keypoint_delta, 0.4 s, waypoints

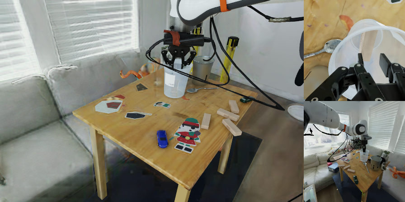R 106 314 758, 0 100 8, -100 -1 8, 34. Camera 420, 0 52 85, 100 0 0

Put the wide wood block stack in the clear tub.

R518434514494500460503501460
